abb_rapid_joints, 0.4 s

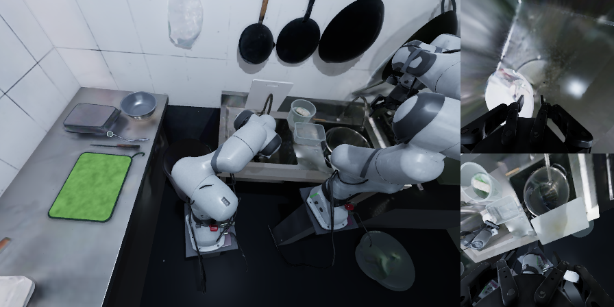R joints -42 -32 0 -139 -2 97 -8, 242 -538 667, -14 10 -98, -58 -82 0, 85. L joints -51 78 14 -89 44 179 -20, 477 -85 54, 32 1 -95, -91 -28 -31, 43. Camera -259 311 1274, 53 -16 -83, -17 -98 8
T_ROB_R: MoveAbsJ [-42.1,-31.6,-0.3,-139.1,-1.5,97.4,-7.8], vmax, fine, tool0;
T_ROB_R: g_MoveTo 84.7;
T_ROB_L: MoveAbsJ [-50.7,78.4,14.0,-89.5,43.7,179.0,-20.2], vmax, fine, tool0;
T_ROB_L: g_MoveTo 42.6;

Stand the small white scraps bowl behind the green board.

T_ROB_R: g_MoveTo 84.5;
T_ROB_L: MoveAbsJ [-50.7,78.4,14.0,-89.4,43.6,179.0,-20.1], vmax, fine, tool0;
T_ROB_L: g_MoveTo 2.1;
